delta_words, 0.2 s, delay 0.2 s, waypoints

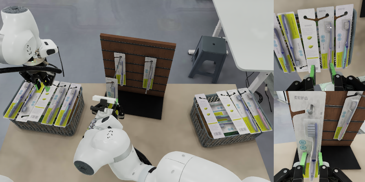R -79 764 495, 17 32 93, 98 0 -18, 20. L -367 709 522, -4 99 -10, 99 2 -14, 31. Camera 956, 3 81 59, 100 -3 0

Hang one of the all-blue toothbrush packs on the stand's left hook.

R right 6 down 2 away 44 tipaway 3 close 16 L right 18 down 43 tipaway 0 open 1
